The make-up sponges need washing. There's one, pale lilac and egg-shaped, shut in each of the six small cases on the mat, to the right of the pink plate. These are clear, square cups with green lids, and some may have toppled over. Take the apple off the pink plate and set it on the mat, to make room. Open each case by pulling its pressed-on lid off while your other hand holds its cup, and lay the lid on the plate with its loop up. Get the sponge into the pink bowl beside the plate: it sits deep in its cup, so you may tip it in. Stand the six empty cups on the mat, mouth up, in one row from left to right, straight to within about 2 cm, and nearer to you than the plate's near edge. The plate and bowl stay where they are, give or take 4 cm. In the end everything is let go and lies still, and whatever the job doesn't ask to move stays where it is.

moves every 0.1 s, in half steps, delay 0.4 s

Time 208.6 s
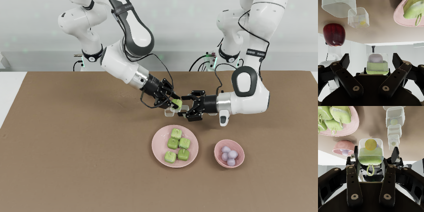C553 R523681389580557482520502598045e423583485 L522689391411540521476498403088e605591471

R502500508 L484506486504496502500
R502502508 L484506486504496502500
R502502508 L484506486504496502500
R502502508 L484506486504496502500
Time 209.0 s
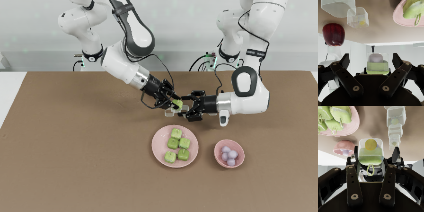C553 R523681388580557482521502598045e423583485 L521689391411540521476498403088e605591471

R502502508 L486508486504496500500
R502502508 L490506488
R502502508 L496504492
R500502506 L500500494
L504498496
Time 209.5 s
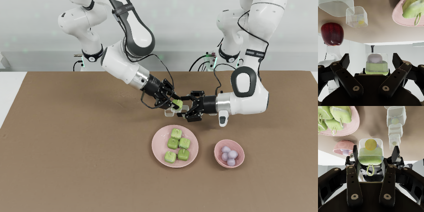C553 R523681388580557482521502598045e423583485 L520689391410539520477498403088e605592470

R496500500 L504498496
R496500498 L504498496
R496498498 L504498496
L504498496
